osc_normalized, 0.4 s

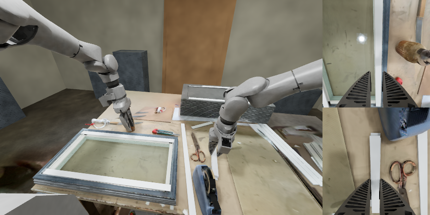R 221 -236 32, 17 -5 -98, 27 96 0, 23. L 323 206 123, -3 -21 -98, 99 -14 0, 32. Base. Camera -234 28 573, 86 1 -51, 1 -100 -1

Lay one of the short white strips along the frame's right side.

[0.005, -0.008, 0.020, 0.002, -0.001, 0.004, 0.65, 0.000, 0.000, 0.000, 0.000, 0.000, 0.000, 0.44, 0.000, 0.000, 0.000]
